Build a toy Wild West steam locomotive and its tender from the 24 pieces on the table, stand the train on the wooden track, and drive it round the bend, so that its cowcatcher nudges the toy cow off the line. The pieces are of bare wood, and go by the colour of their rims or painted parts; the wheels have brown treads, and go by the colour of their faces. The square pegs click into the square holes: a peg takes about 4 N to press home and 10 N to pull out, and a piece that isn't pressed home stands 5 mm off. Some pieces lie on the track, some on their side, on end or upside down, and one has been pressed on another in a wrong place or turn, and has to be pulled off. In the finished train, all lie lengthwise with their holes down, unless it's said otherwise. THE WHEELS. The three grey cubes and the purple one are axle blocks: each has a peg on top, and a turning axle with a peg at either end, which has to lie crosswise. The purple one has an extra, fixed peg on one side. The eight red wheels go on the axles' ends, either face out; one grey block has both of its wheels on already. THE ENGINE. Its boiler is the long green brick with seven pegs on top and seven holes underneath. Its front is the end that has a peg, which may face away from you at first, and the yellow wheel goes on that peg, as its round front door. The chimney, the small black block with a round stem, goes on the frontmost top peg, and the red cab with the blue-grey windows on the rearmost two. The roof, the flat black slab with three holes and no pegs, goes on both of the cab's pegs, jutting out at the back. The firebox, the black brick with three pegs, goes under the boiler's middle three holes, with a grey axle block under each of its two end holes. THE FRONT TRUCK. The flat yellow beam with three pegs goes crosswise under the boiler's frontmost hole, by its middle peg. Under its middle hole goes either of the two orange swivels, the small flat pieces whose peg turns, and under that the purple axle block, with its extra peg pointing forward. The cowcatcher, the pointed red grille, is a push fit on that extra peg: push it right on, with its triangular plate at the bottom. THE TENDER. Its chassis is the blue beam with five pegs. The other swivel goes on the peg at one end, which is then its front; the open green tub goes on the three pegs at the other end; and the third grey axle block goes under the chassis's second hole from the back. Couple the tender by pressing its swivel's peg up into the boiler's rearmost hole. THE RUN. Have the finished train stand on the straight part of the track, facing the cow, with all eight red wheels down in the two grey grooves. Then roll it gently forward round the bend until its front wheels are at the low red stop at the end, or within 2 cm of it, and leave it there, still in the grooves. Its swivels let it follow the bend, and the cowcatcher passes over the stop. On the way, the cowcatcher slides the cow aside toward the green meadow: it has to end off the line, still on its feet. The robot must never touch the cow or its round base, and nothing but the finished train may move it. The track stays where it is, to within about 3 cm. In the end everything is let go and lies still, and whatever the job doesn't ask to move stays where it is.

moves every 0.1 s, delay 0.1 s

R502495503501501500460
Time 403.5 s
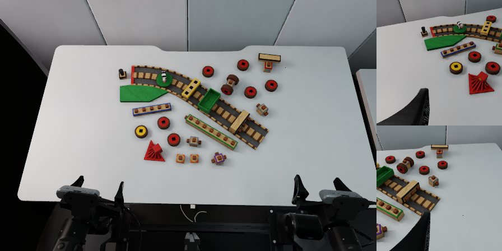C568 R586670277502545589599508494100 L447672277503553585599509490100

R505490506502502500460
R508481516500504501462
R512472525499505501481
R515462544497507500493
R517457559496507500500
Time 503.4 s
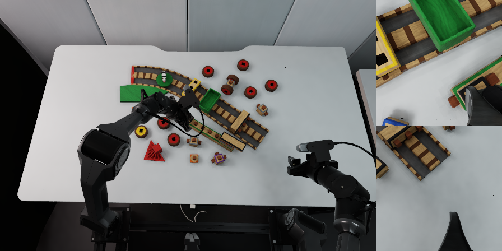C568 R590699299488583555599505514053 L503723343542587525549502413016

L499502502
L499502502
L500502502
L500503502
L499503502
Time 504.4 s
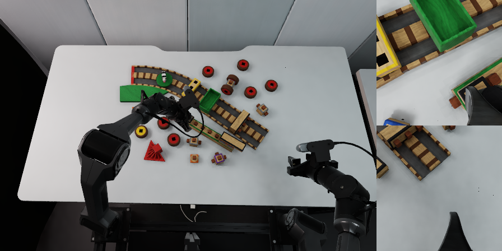C568 R590699299488583555599505514053 L503724343542587526549502413016

L502504501
L501504500
L501503500
L501504499
L501504499
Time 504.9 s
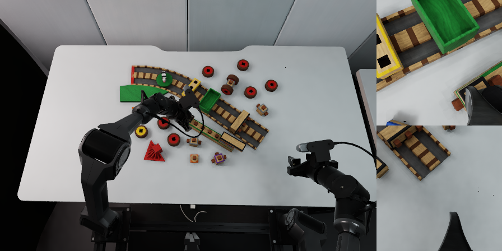C568 R590699299488583555599505514053 L504724344542586527549503413016

L501503500
hold
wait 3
L500502500
L500505500
L498513496498502502490
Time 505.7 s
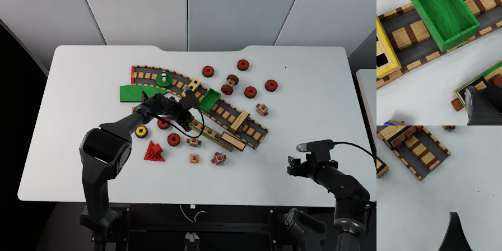C568 R590699299488583555599505514053 L504725344542587527549503413016

L495520492496503503490
L493525488495503504490
L491530485494504506490
L491526486494503505490
L492525486494503505490
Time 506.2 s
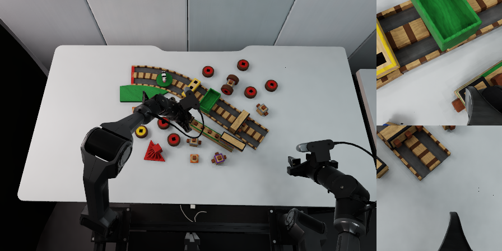C568 R590699299488583555599505514053 L504726344542587526549503413016

L496514492497502502490
L500503499499500500490
L500501500500500500490
L501499500500500499490
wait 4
L499500500500500500524
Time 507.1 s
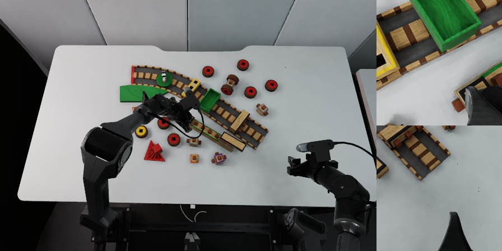C568 R590699299488583555599505514053 L504726344542587527548503412016

L499499501500500500524
L499499501500500500517
hold
L499499501
L499500500
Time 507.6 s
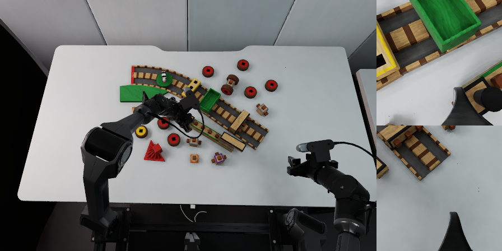C568 R590699299488583555599505514053 L504726344542587527548503412039

L497497497499500501500
L494495494
L492484490499503502500
L491472485500505502500
L508457471506518505500
L524449459510529508500
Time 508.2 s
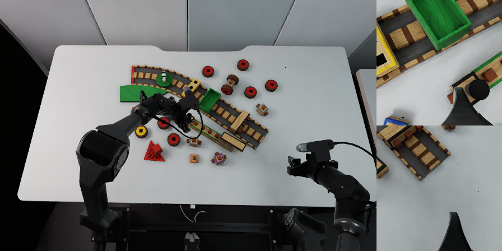C568 R590699299488583555599505514053 L502721341542587526545505411039

L535454445513540513534
L538461438514546518534
L532477441514548524520
L526489447514547528500
L520500456516544532500
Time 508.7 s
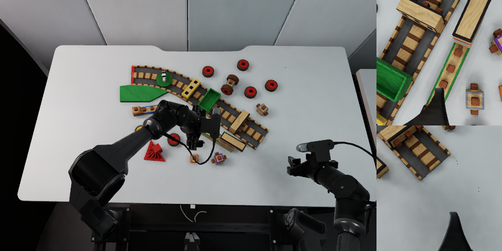C568 R590699299488583555599505514053 L514707319536591519485525404073

L517506463517543534500
L518516472519540536500
L519523478521538538500
L523537483522535538500
L526548487523533537500
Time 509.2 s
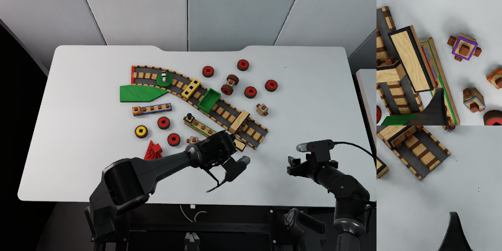C568 R590699299488583555599505514053 L523714304502595533418520446073

L520545492517523527500
L513537496512515517500
L505523501507507509500
L500500500500500500500
L500500500500500500500
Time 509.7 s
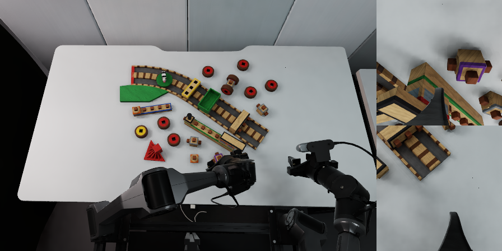C568 R590699299488583555599505514053 L526724304492590544408510461073

L505498494
L504497496
L502496499
L501498498
L501498498
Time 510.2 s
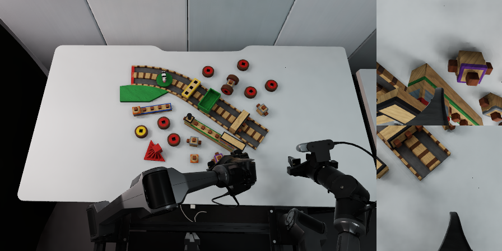C568 R590699299488583555599505514053 L526724303492590543409510461073

L502500497499496497485
L503502496497491493485
L501506495493479486492
L498509496490470480500
L496508499487459475500
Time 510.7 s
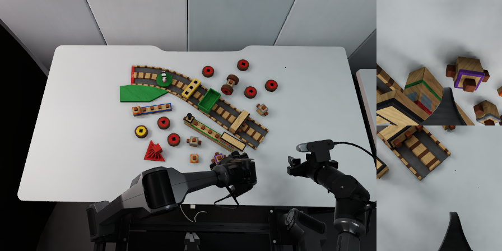C568 R590699299488583555599505514053 L527725300493592538414514450059

L494506503485452473500
L496502505485448472500
L499499507485446473500
L501496511486445474500
L501493515486445474500
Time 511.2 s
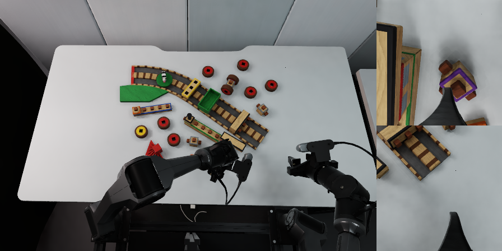C568 R590699299488583555599505514053 L527728299508598516478517404059

L499492517488451478500
L497492519491457481500
L498497514495473488500
L499501509498486493500
L500501506500494496500
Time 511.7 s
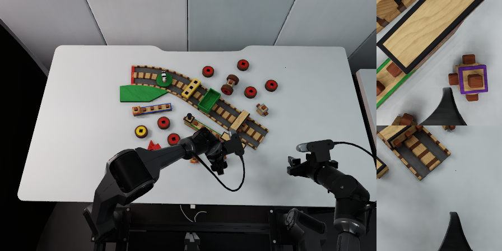C568 R590699299488583555599505514053 L528727304521597511529505404059

L500500504500496498500
L499499504500497498500
L499499504500497498500
L498500504500497498500
L498500504501497498500
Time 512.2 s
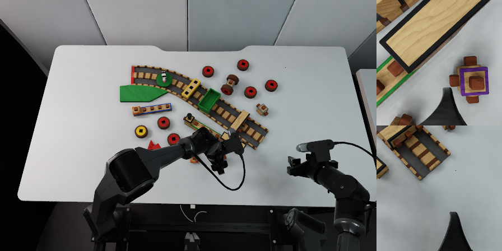C568 R590699299488583555599505514053 L529727303522597511530504405059

L499499503
L500498503
L500497503
L500498502
hold
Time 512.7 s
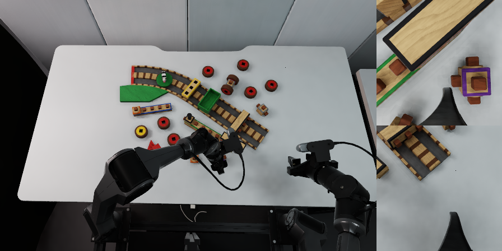C568 R590699299488583555599505514053 L529727304523597512532504405059

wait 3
L500505502
L501510505499499499500
L503516504
L505521502
L505522501
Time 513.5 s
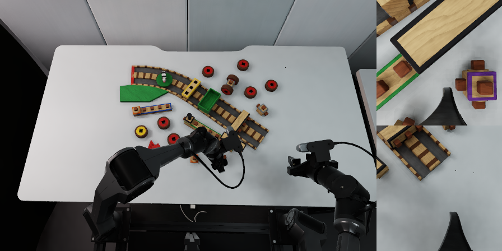C568 R590699299488583555599505514053 L530730306524596512534503406059

L504521500
L504517500
L504513500
L503510500499502501500
L502508499
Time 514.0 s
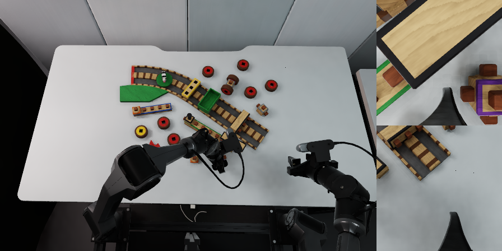C568 R590699299488583555599505514053 L530736306524596512535503406059

L502505500500501501469
L502503500500501501469
L502503500500501501483
L502502501500502501486
L502502500500501501486
